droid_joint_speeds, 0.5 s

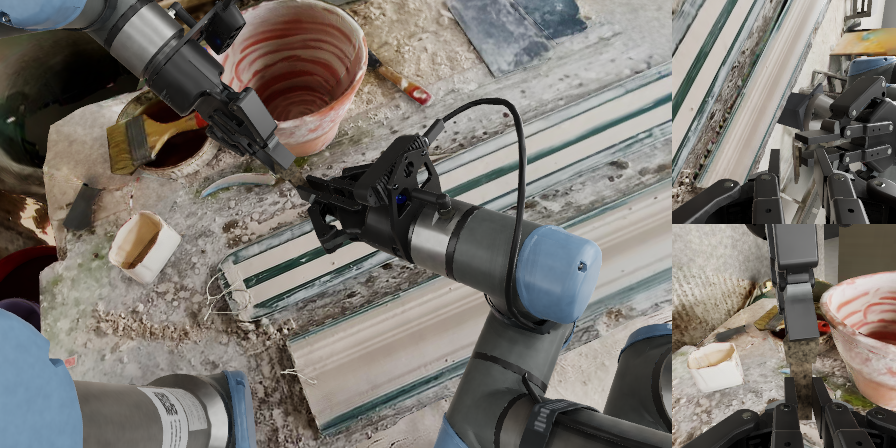R joints -22 -87 -150 32 85 9, 324 69 244, 42 80 -42, 85 -51 -13, 13. L joints -74 -89 -108 -118 54 53, 352 112 261, -39 -72 -58, -20 -55 81, 25. Camera 74 -18 767, 37 9 -93, 10 -99 -6

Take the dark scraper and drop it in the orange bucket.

[0.00, 0.00, 0.00, 0.00, 0.00, 0.00, 0.95, -0.01, 0.00, -0.01, 0.01, 0.00, 0.00, 1.00]
